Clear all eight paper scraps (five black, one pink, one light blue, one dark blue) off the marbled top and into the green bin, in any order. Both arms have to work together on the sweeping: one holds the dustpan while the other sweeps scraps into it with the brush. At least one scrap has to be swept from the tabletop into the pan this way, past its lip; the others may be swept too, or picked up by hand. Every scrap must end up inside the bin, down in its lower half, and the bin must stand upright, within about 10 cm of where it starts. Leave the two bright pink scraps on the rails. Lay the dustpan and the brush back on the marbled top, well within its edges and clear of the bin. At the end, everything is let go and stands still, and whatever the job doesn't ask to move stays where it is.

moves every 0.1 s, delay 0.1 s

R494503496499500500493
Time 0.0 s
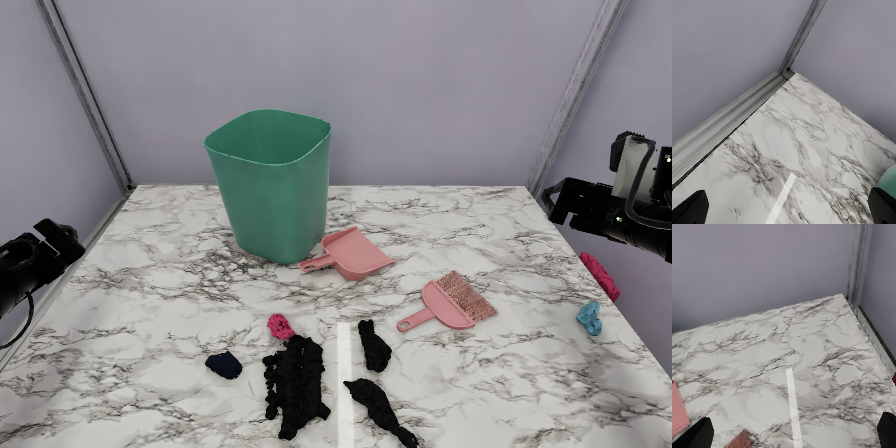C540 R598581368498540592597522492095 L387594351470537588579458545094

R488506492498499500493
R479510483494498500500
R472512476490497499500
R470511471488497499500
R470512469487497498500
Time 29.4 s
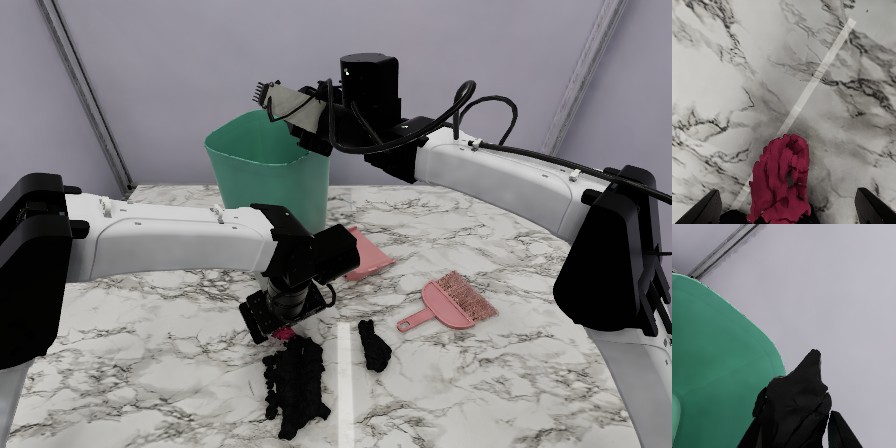C540 R481556400433512573535417544036 L477630343482594529584499554078

R503465495507499507490 L491521496500499505500
R503467496507499506490 L489520495499499506500
R504471496506499505490 L489519495499499506500
R504475496504499504490 L490518496499499506500
R504478496503500503490 L489518495499499506500
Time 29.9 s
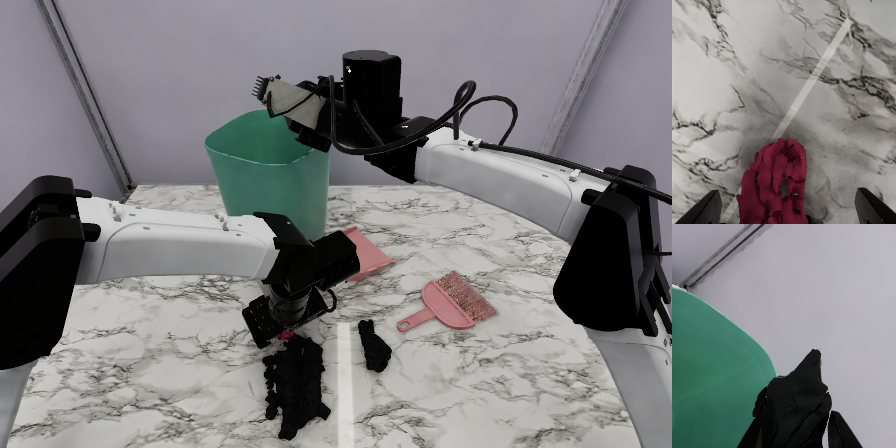C540 R480553399432507573537417542035 L478634344484594530584497554078

R504481497502500502490 L488519494499499507500
R504482496502500502490 L488518494498499507500
R504484496 L488516494498499507500
R503490497 L488514494499499507500
R502495498 L488512494499499506500
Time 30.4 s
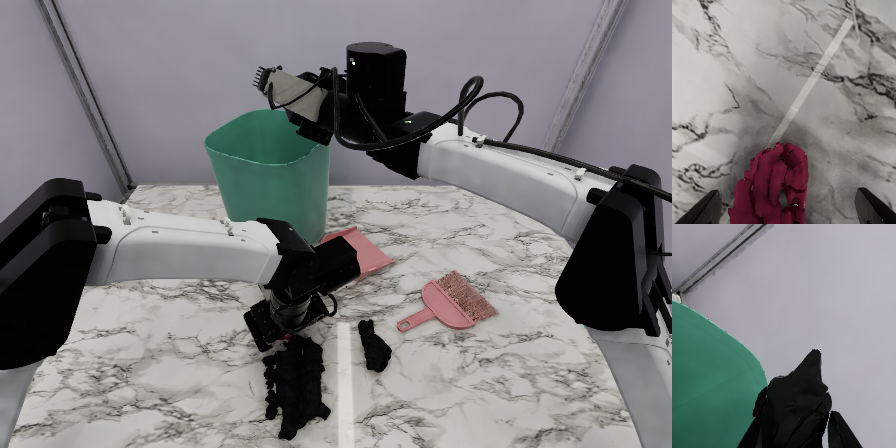C540 R481549399431503573539417540035 L479636344483594530584497554078

L488511494499499506500
R500503500 L487511494499499507500
R500504501 L488510495499499507500
R500504501 L488509495499499506500
R500504501 L490507495498500505500
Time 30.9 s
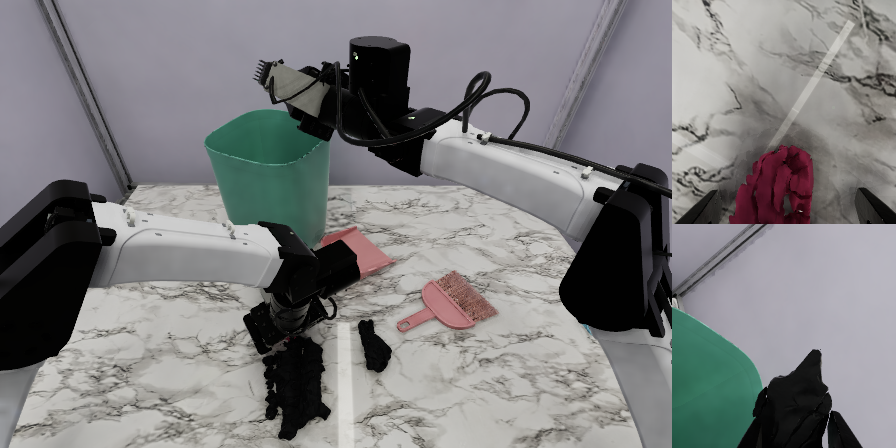C540 R481547399431502573539417539035 L478637343482593531584498555078

R500504501 L491506496498499504500
R500504500 L491506496497499503500
R499504500 L492506496497499503500
R499504500 L492506496497500503500
R499503500 L494506495497500503500
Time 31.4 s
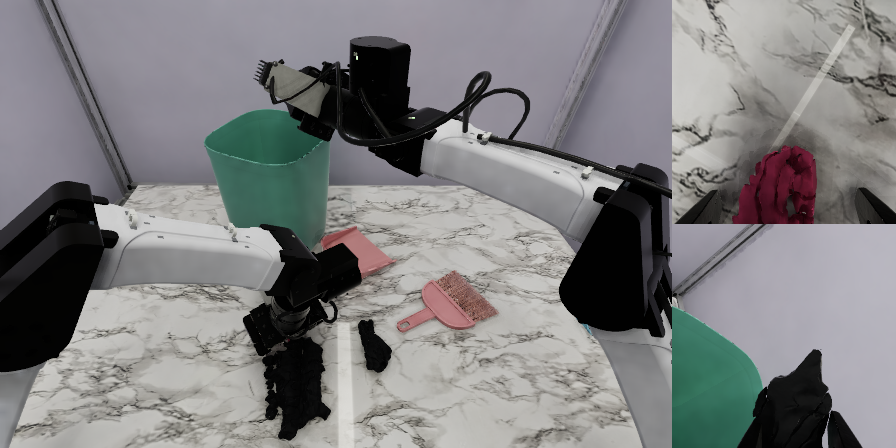C540 R481547399431502573539417540035 L477638343481593532584499554078

R499503500 L494506495497500502500
R499502500 L495505495497500502500
L496505495497500502500
L496505495497500502500
L496505496497500502500
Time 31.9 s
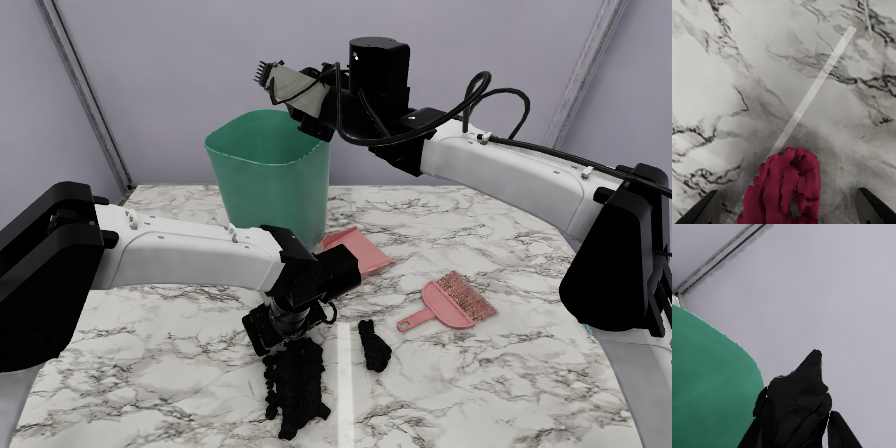C540 R481548399431503573539417540035 L477638343480592532584500554078

L497505496497500501500
L498505496497500500500
L498505496
L498505497
L498505497
L498505496
L498505496
L498505496497500500500
L498505496
L498505496
L498505497
R500501500500500500540 L498505496497500500460
R500501500500500500540 L498505496497500500460
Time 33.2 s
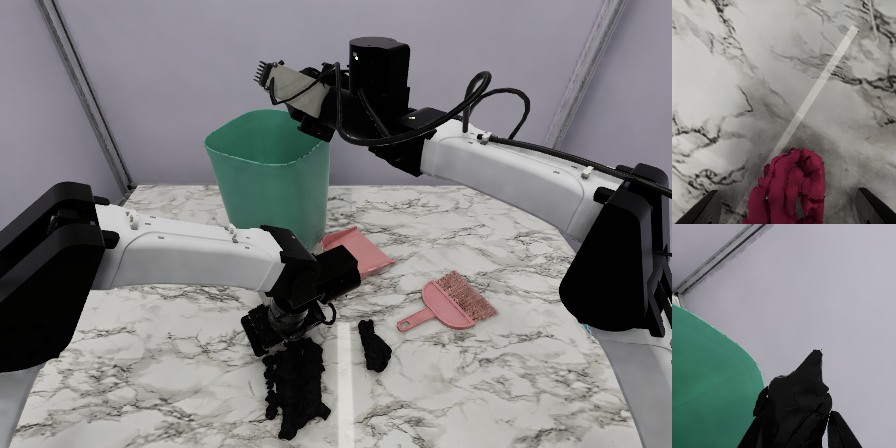C540 R481548399431503573539417540036 L476638343479592532584501554072

R500501500500500500537 L499505497497500500460
L501501498497500499460
L502502497497500499465
R500500500 L500500500500500500482
L500500500500500500481
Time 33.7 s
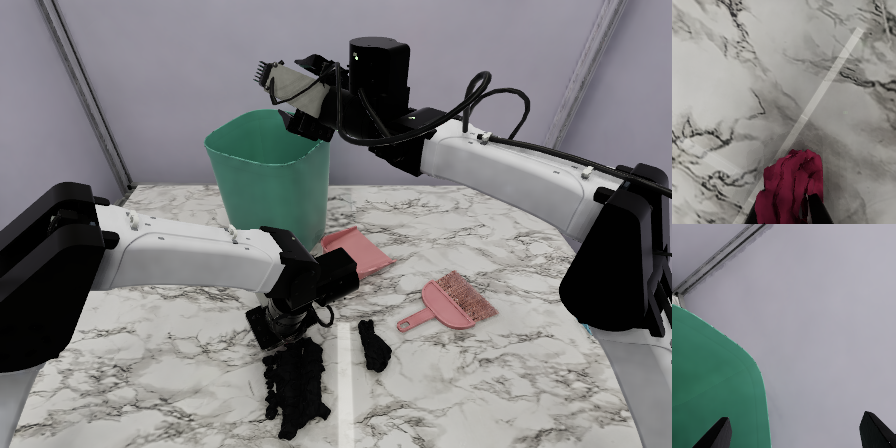C540 R481547399431503573539417540074 L475638342476592532584503554019

L500500500500500500481
hold
R506490496499501501520 L496498506
R511480493497501502520 L492495512
R523479486491503502513 L492484513
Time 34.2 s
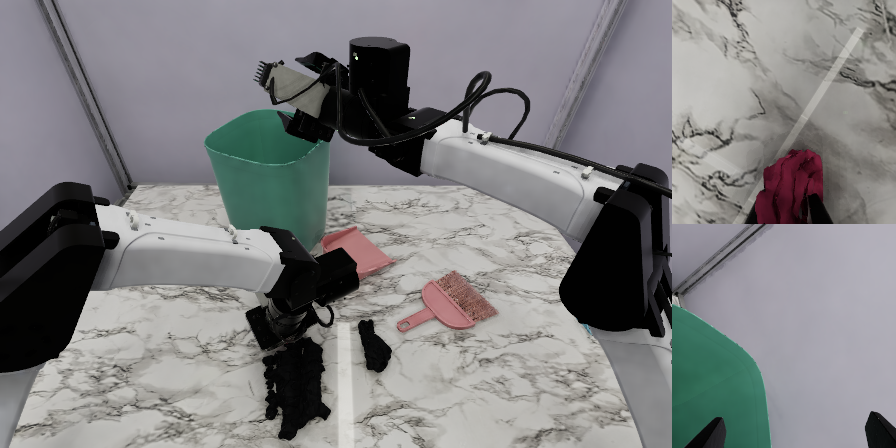C540 R481547399431503573539417540080 L475638342476592532584503554019

R534478480485505503500 L492474513
R540483475480507504500 L493459512
R542496475477508504500 L501445512502501498490
R532511485480508502500 L510443512505502495490
R525529490479508500500 L512436515508504493490
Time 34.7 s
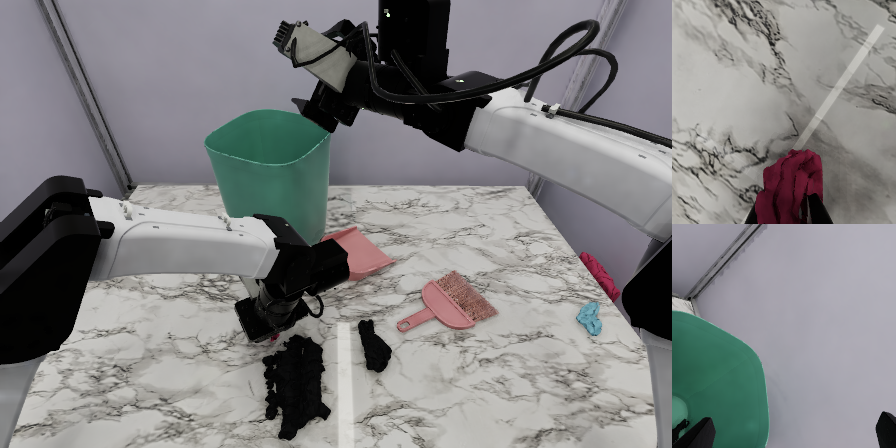C540 R490538390433509573542424549093 L469635343470592526582511556019

R521539493479508499500 L507432515509506492490
R521543491477509499500 L506422517511507491490
R518529492483507499500 L508428518512506490490
R519520488485508501500 L504426522515509489490
R519519484485509502500 L499428524518512489490
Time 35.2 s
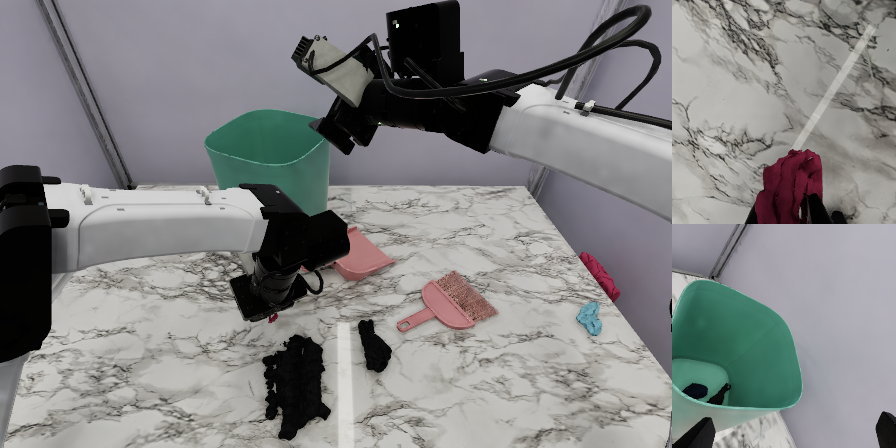C540 R497547386438526574546436562093 L469622344472592528585509553019

R519523482483509501500 L497430525519512490490
R517526480482510501500 L495426529522513489490
R514529478481510501500 L496425533524514489490
R512532477482510501500 L496431533523514490490
R510534476482510500500 L497429535523513490490
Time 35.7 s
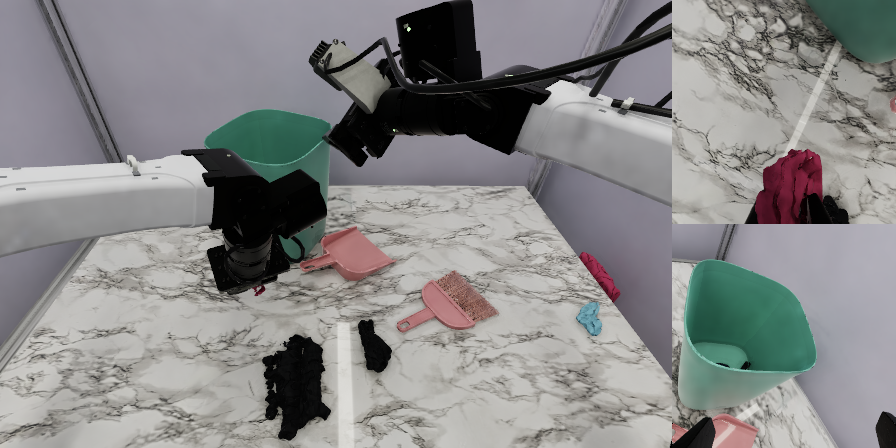C540 R503552380444537574553448567093 L465607348482590539591500542019

R510533477483511500500 L498426537524513490490
R510531477483511500500 L499425537524512490490
R508525483487509500500 L501435530521509491490
R508525483487510500500 L501432531521510492490
R508527482487511500500 L503428533522511491490
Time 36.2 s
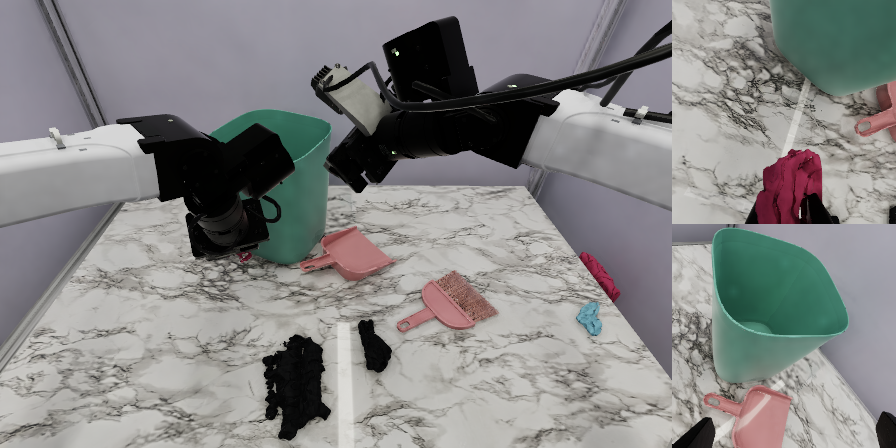C540 R504560372449548571560460570093 L461596355490586550595493530018

R507523484489509499500 L504431530521509491490
R506518488492507499500 L506433526520506489490
R507518488492508499500 L507428525521507488490
R507522484490510499500 L508422531522510489490
R506521484491508499500 L507426530521509488490
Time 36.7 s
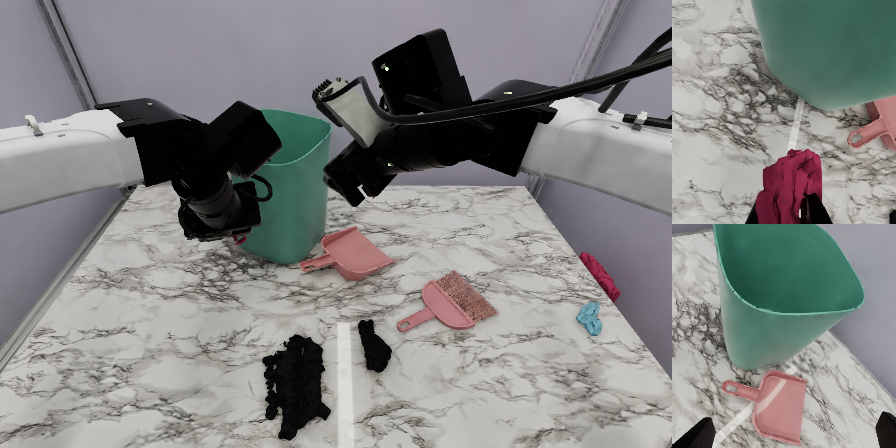C540 R505564368453555570565468569093 L460591361494583555597493522018

R505518487493506498500 L508431525519507488490
R506520486492508498500 L509430525519509489490
R507522484490510499500 L510425528520511489490
R506520485491509498500 L509427527520509489490
R504526480489510498500 L509429534521511491490
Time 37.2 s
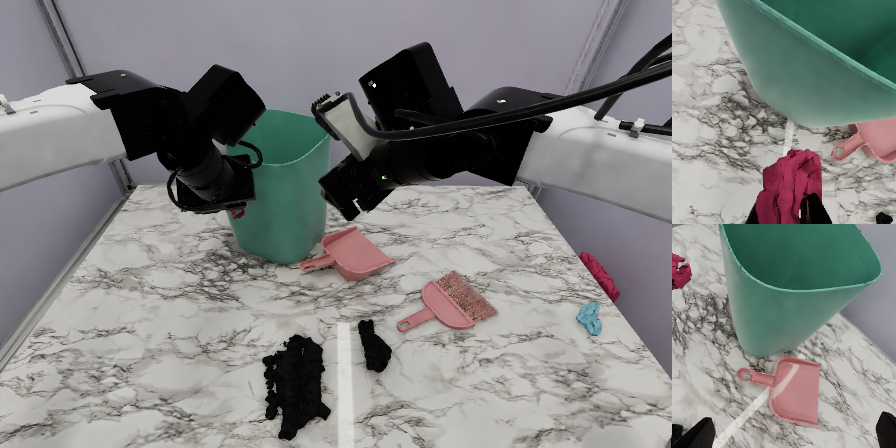C540 R504569363457560567570475567093 L460581367501580560598489513018

R504531477487513498500 L512431538521515492490
R505527482489511498500 L513436534520513492490
R505527485490510497500 L512441531519511492490
R504533483489512496500 L514443532519513494490
R502540476485515496500 L517439539520516495490
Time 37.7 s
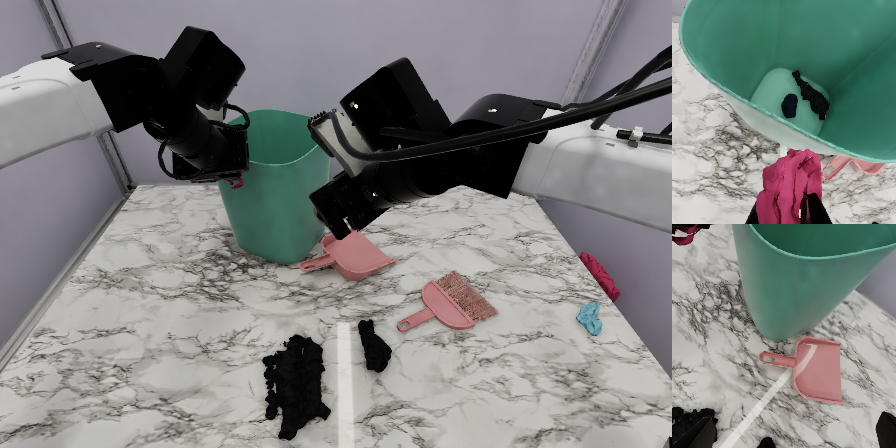C540 R503573356460566564575484564093 L460574375509576565599487501018

R499548470483518496500 L517436549523519495490
R499543477485515495500 L513441539521515495490
R500545479485516495500 L514443538522516496490
R501543480485518495500 L517443539523518496490
R500545475484521496500 L519440548526520496490
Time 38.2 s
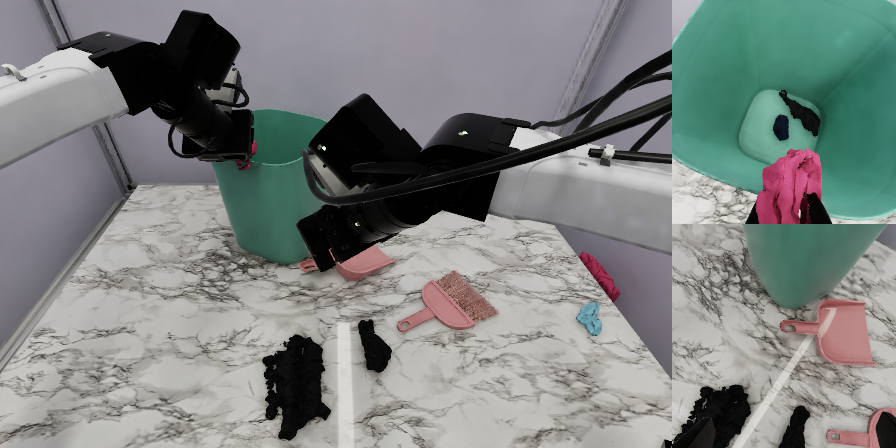C540 R501582346467576557583494555093 L463571387518573566598490485018

R499548471482522495500 L517447553526521497490
R500551467481523494500 L516451553527521499490
R504551468482524493500 L517457546526520499490
R507550469482525492500 L517460541525518498490
R508550468482525491500 L516461530523514496490
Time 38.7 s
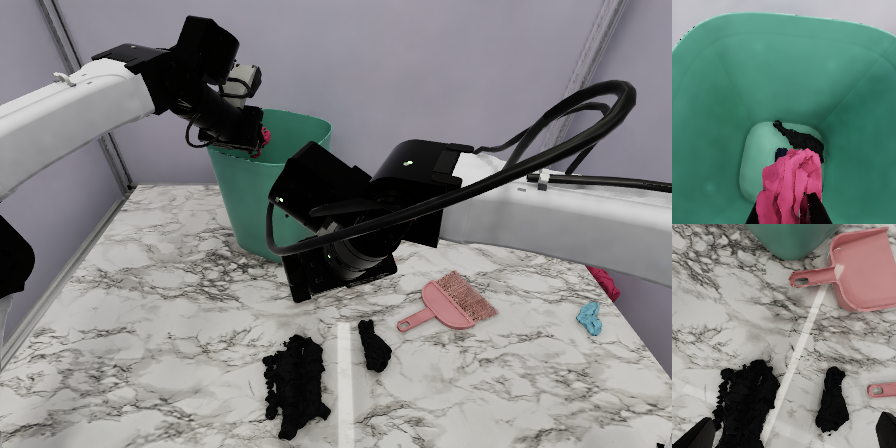C540 R498593337477585548592503538093 L465574401527569567594495467018

R509551467482525491500 L514460524521510495490
R511554468483524490500 L511457518520506494490
R513556470485522490500 L509458515518504494490
R512544478489517491500 L508457514517503494490
R512543484492512491500 L507453513517502493490
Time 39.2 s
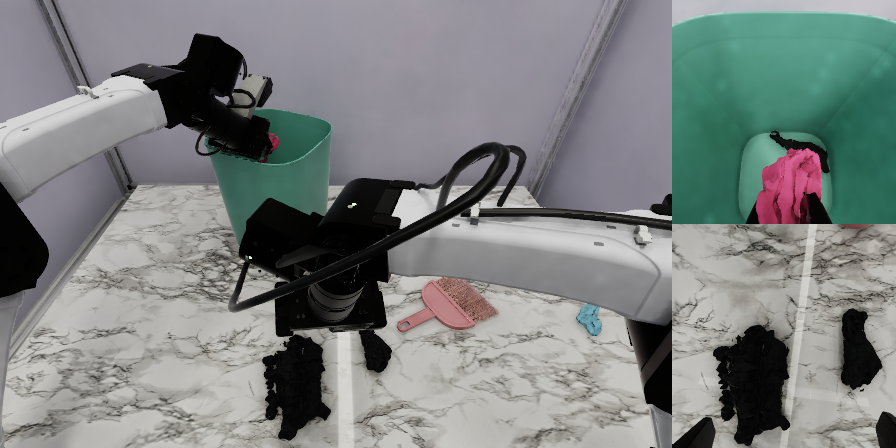C540 R497607327491593535599506511093 L468580406533567567590498457018

R514543489495508491500 L507451513517502493490
R515542491496505490500 L506452512516502494490
R511541493497503491500 L506452511516502494490
R507536494498502493500 L506453511516502494490
R506535495498501493500 L505454510515502494490
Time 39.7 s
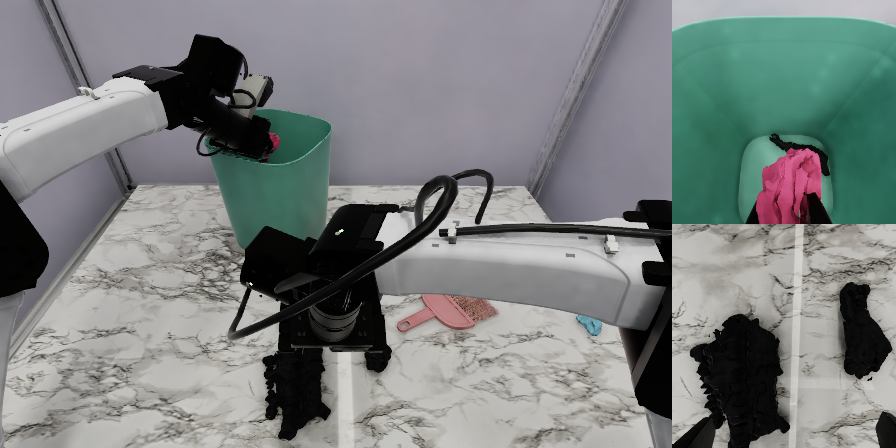C540 R499615324495595532600504503093 L468579407534566568590499457018

R507533495498501493500 L504456509514501494490
R507531495498501493500 L503461506512501495490
R508530495498501493500 L501467504509500496490
R509531495498500492500 L499476500506500497490
R509530495498500492500 L498483498503500498490
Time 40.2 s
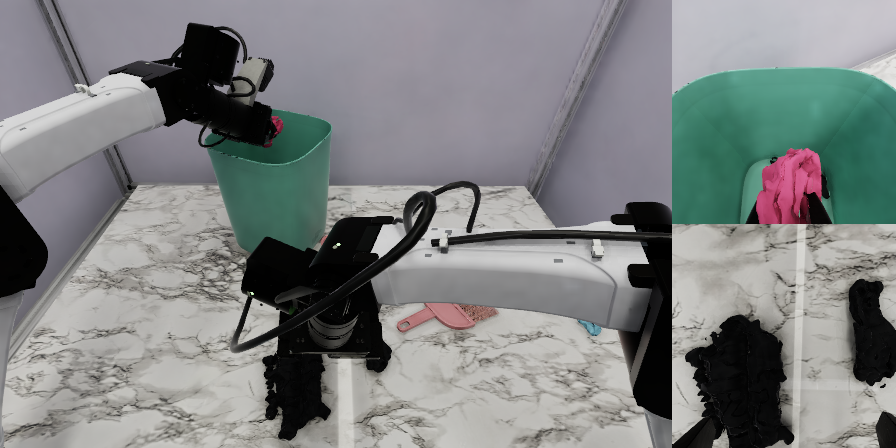C540 R499618324494595532600505502093 L470572410537557573589500455018

R510530495498500492500 L498491497
R510531494498500492500 L499499498
R510529494498500492500 L500506499
R510526494498500492500 L500508500
R510523495498500492500 L500508500
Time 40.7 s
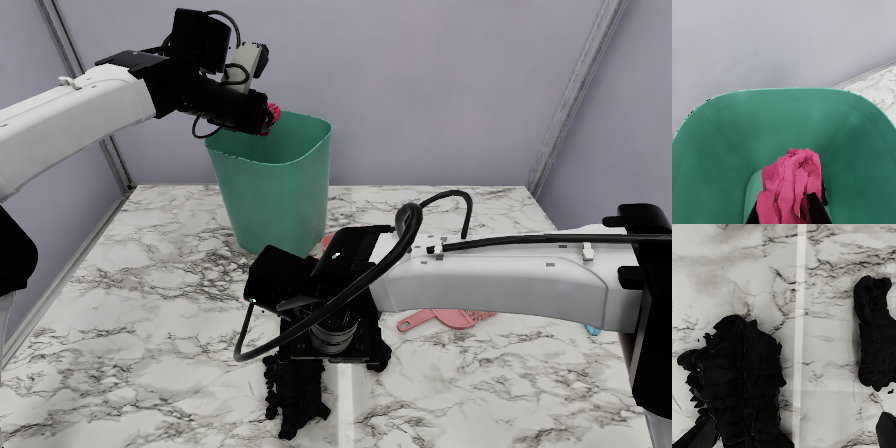C540 R499621324494595532600505502093 L469566410538553576589500455018

R510523494498500491500 L500508500
R511523494498500491500 L500508500
R511523494498500491500 L500508500
R511520495498500492500 L500507500
R510513496499501494500 L500507500
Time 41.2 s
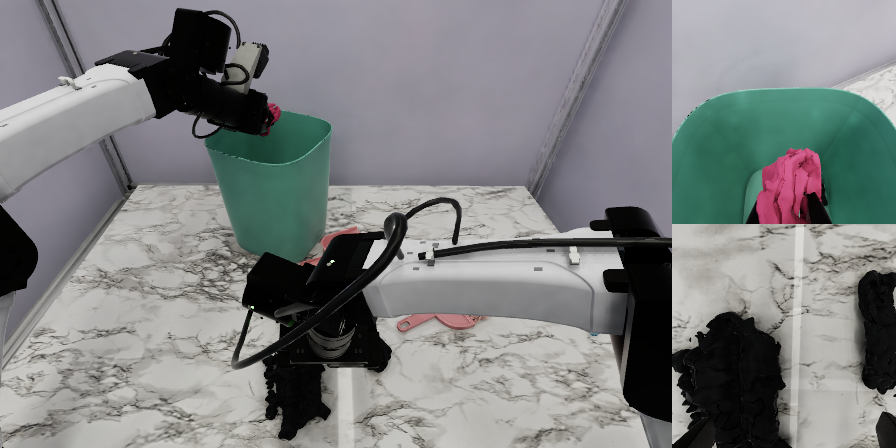C540 R499625324497595531600503503093 L469566410539553576589500455018

R507504499500501496500 L500507500
R505499500 L500507500
R503498501 L500506500
R502498501 L500506501
R500497502 L500505501
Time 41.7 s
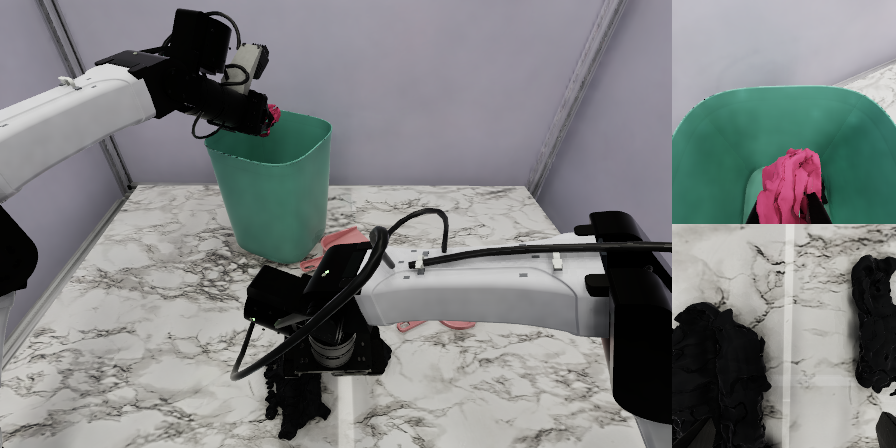C540 R501627322501596529600498502093 L469567410538554575589499455018

R500497502 L501505501
R499498502 L500504501
R498498501 L500504501
R498498501 L501504501
R498498501 L501504501
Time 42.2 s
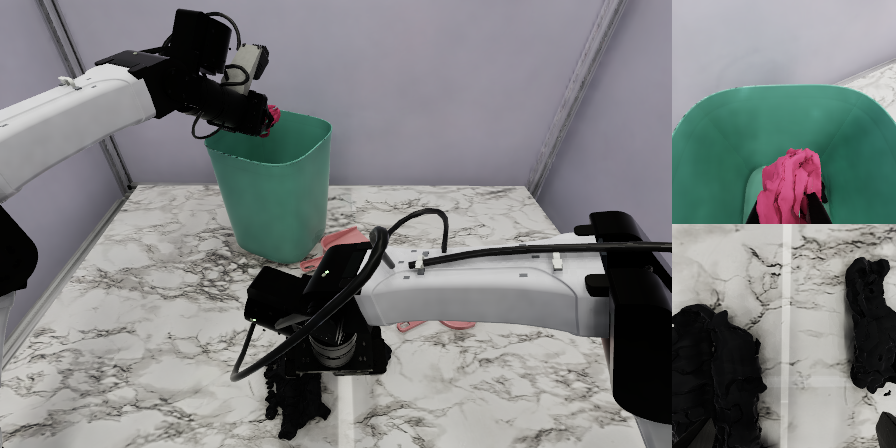C540 R502627323502595530600497502093 L469567410538554575589499455018

R498498501 L501504501
R498498501 L500503501
R498498501
R498498501
R498499500
hold
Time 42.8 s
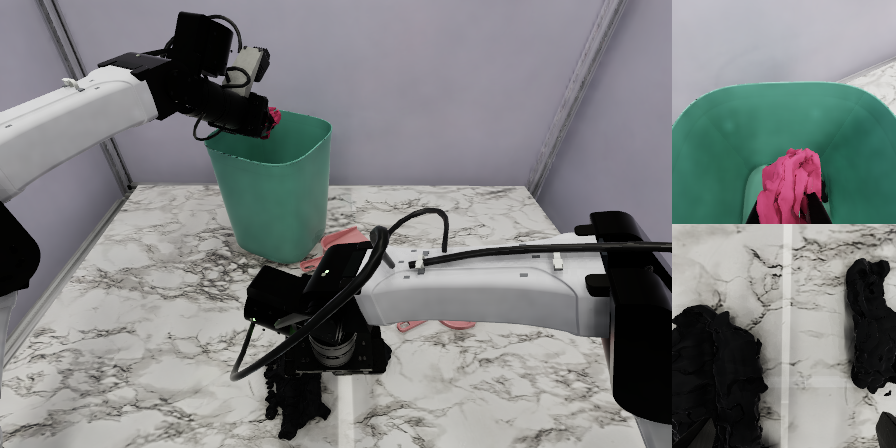C540 R501627323502595530600497502093 L469568410538555575589499455018

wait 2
R495507497500500501495 L500500500500500500540
R492514495499500502495 L500500500500500500540
R491515495 L500500500500500500535
R493519496
R497521497
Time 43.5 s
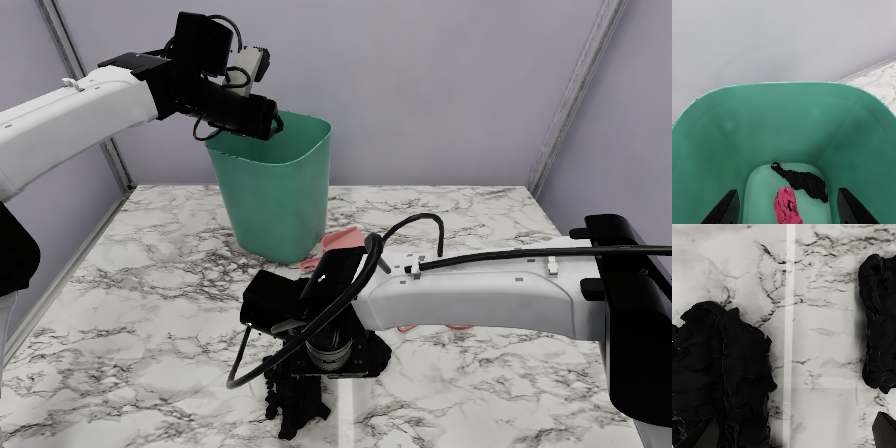C540 R499628322500595531600499502089 L469568410538555575589499455056

R499518498
R501517497
R502516497
R502515497499500499460
R503515497499500499460
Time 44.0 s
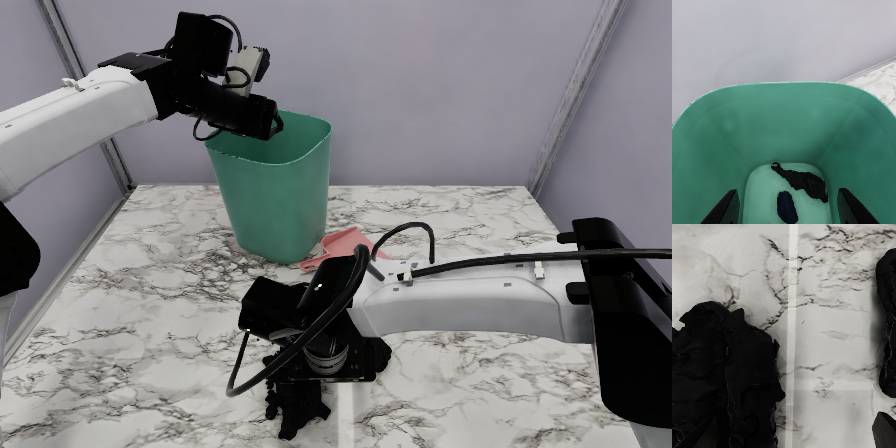C540 R498631322499595531600500502082 L469568410538555575589499455056

R503514497499500499472
R504514497
R503513497
R503514497
R503516497498500498512
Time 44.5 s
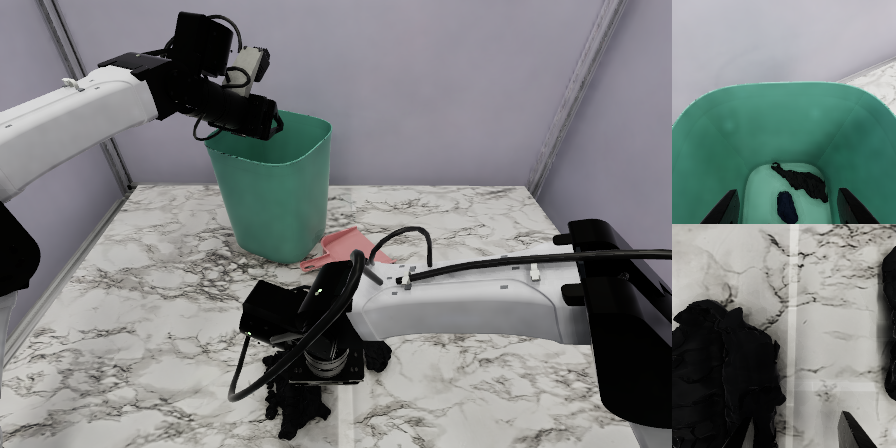C540 R498632322499595531600501502048 L469568410538555575589499455056

R504519497498500498512
R504518497498500498508
R504517497
R504519497
R504519497
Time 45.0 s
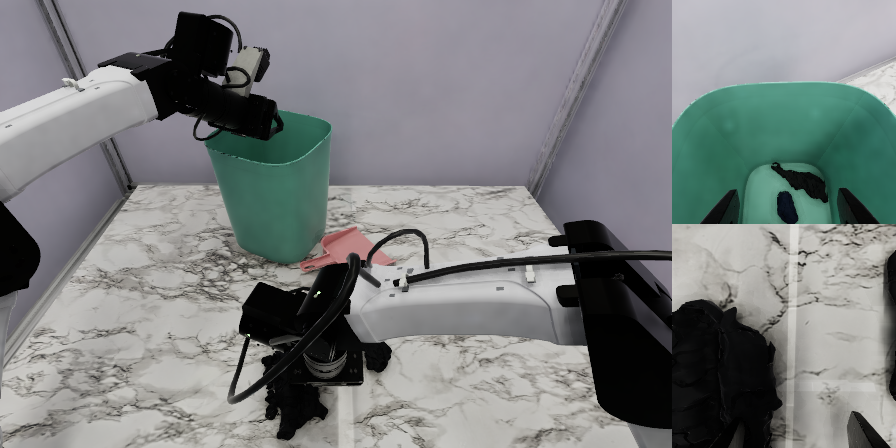C540 R498633322499595531600501502059 L469568410538555575589499455056

R505519497
R505519496
R505518496
R505518496498500498500
R505519496498500498500
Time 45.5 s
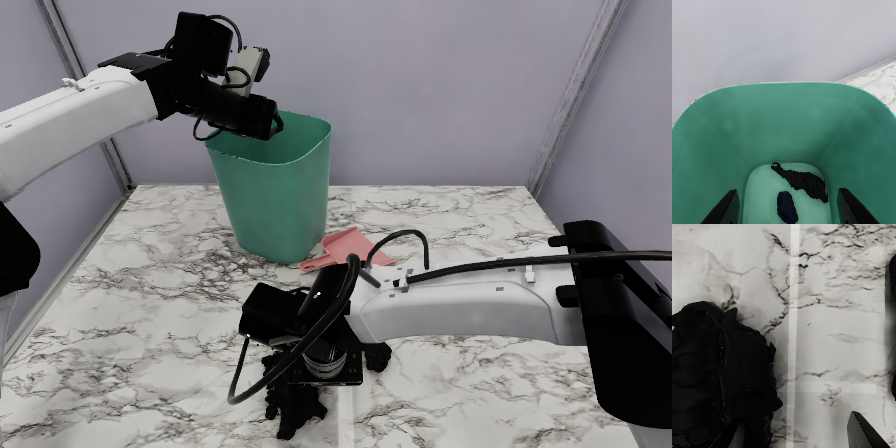C540 R498633322498595532600501502059 L469568410538555575589499455056

R505518496498500498500
R505518496497500498500
R505518496497500498500
R506518496496500498500
R506518496497501498500
R505518496497500498500
R505518495496500497500
R506518496496500497500
R509511496496500497500
R511504495496500497500
R516501492496500497500
R521499489496500497500
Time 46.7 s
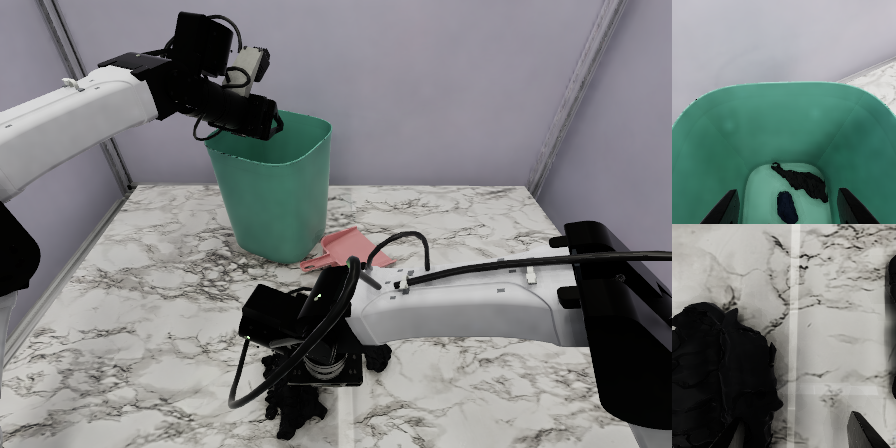C540 R498633323498594533600501502059 L469568410538555575589499455057

R525497487496500497500
R525493486496500497500
R521486487496500497500
R516477490496500498500
R508467493497500501500
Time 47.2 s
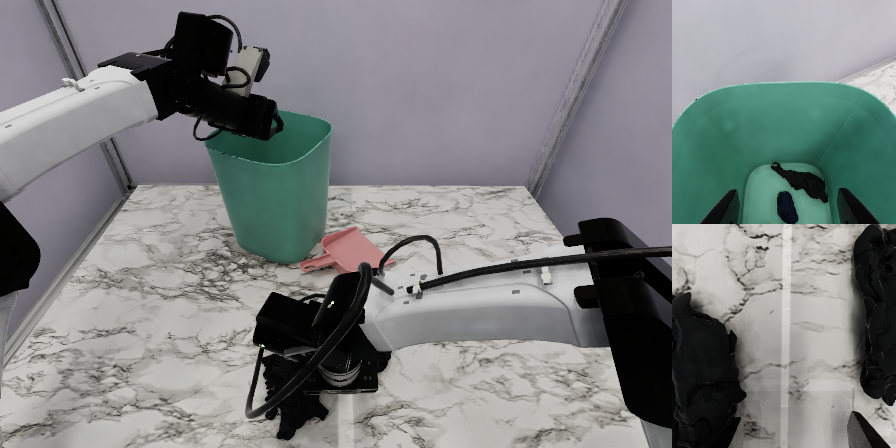C540 R504635320503595532600497502059 L469568410538555575589499455057

R502460494498500503500
R499463496498500504500
R498469496499500504500
R501476496498500503500
R502480496498500503500
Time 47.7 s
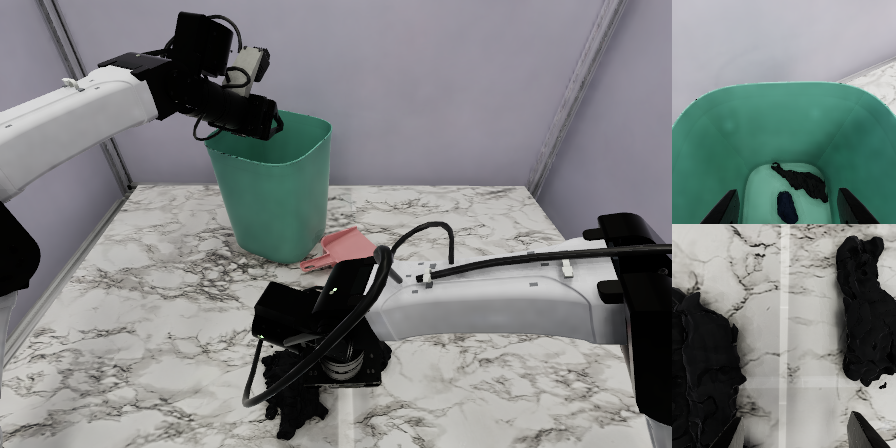C540 R504630320503595531600497502059 L469568410538555575589499455057

R500480496499500503500
R499480497499500504500
R499481497499500504500
R498486498499500503500
R499493499
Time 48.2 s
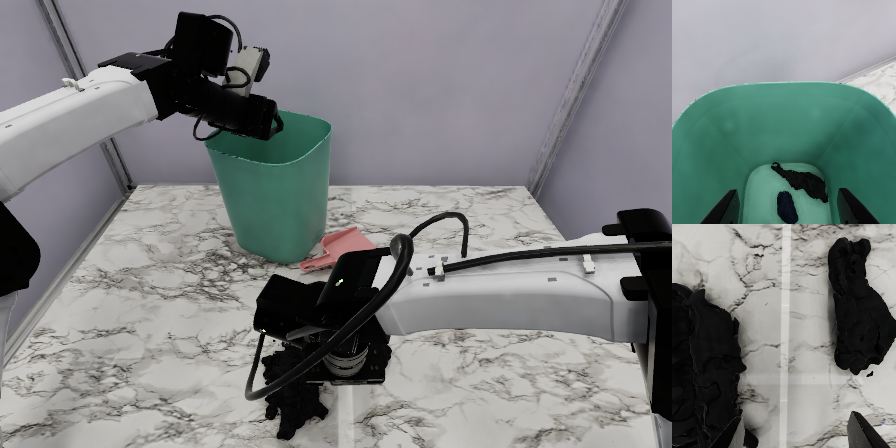C540 R505625319501595530600498502059 L469568410538555575589499455057

hold
R502506500
R502506500
R501506501
R501505500
R501505500
R501505500
R501505500
R501505500
R501505500
R494511504501500500530
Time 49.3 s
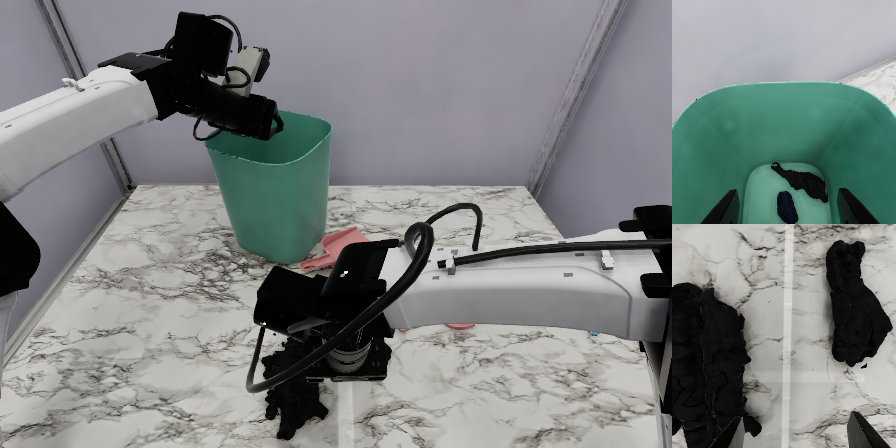C540 R505623319500596529600499502059 L469568410538555575589499455057

R487516507501500500530
R482521509501500501520
R480520510
R479512510503500504500
R481503508503500505500
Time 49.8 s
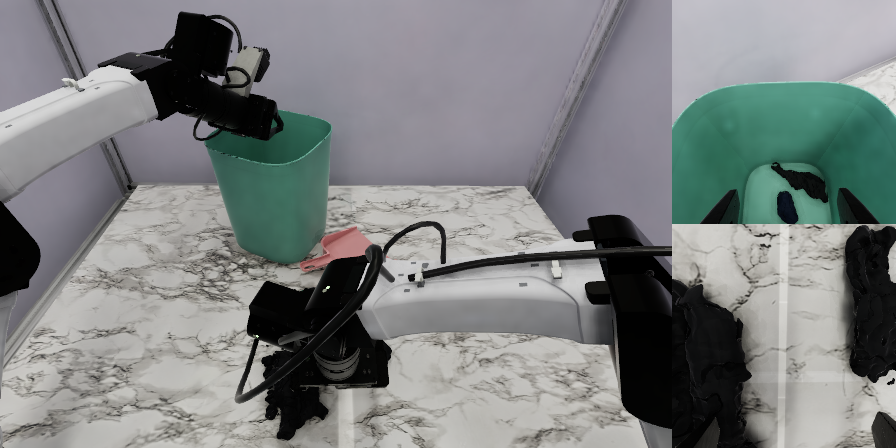C540 R503631319503596528600496502088 L469568410538555575589499455057

R483502508503500505500
R486503507502500504500
R487506506502500503500
R488506506
R490506505502500502500
